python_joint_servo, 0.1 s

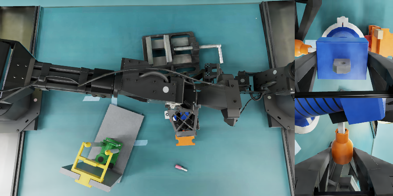R joints -6 7 69 -3 -57 -72, 29 -100 83, 6 95 -30, 32 27 91, 25. L joints -6 32 -25 3 66 -10, -50 -97 128, 0 -27 -96, -100 -5 1, 58. Camera -142 2 673, 23 2 -97, -1 -100 -2
right.servo_j([-0.104, 0.128, 1.202, -0.047, -0.994, -1.253])
right.gripper.move(0.025)
left.servo_j([-0.101, 0.566, -0.433, 0.045, 1.153, -0.176])
left.gripper.move(0.058)

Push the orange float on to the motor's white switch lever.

right.servo_j([-0.089, 0.117, 1.202, -0.060, -0.984, -1.249])
right.gripper.move(0.014)
left.servo_j([-0.089, 0.579, -0.438, 0.054, 1.164, -0.179])
left.gripper.move(0.046)
